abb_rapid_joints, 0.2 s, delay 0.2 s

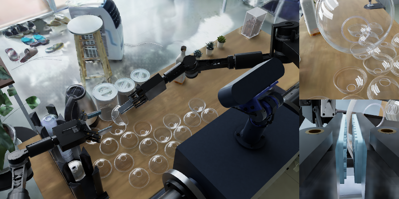R joints -18 53 -83 151 35 -5, 479 60 300, 12 93 -33, 16 -35 -92, 4. L joints 23 47 -55 9 -77 -63, 497 131 271, -4 -99 -15, -99 6 -11, 83. Camera -120 393 1114, 53 -42 -74, -62 -79 0
T_ROB_R: MoveAbsJ [-17.6,52.8,-82.7,150.7,35.3,-5.5], vmax, fine, tool0;
T_ROB_R: g_MoveTo 3.9;
T_ROB_L: MoveAbsJ [23.1,47.2,-55.1,9.2,-76.8,-62.7], vmax, fine, tool0;
T_ROB_L: g_MoveTo 82.7;

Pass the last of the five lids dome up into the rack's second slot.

T_ROB_R: MoveAbsJ [-17.3,53.3,-82.5,151.0,35.3,-4.9], vmax, fine, tool0;
T_ROB_R: g_MoveTo 1.7;
T_ROB_L: MoveAbsJ [24.6,48.8,-53.3,6.9,-77.8,-63.1], vmax, fine, tool0;
T_ROB_L: g_MoveTo 84.4;
